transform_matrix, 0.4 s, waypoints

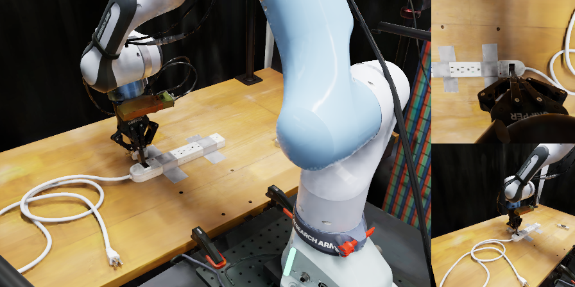R 528 93 48, -25 -1 -97, 0 100 0, 0. Camera -348 492 726, 67 -49 -56, -59 -81 0
matrix: -0.969 -0.005 -0.245 0.528 -0.003 1.000 -0.005 0.093 0.245 -0.004 -0.969 0.048; gripper: 0.000

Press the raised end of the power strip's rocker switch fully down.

matrix: -0.969 -0.005 -0.247 0.529 -0.004 1.000 -0.004 0.093 0.247 -0.003 -0.969 0.033
